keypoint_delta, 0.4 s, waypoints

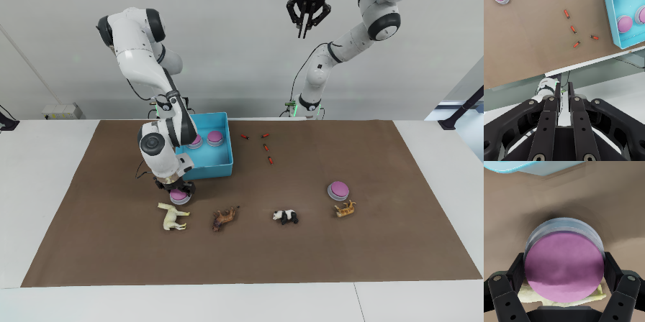R -236 845 439, 2 100 7, 98 0 -17, 79. L 203 357 768, 0 100 1, -97 0 26, 12. Camera 891, 2 81 58, 100 -2 0

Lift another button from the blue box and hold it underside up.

R501501498539499493461500507 L366614467522499529515494544
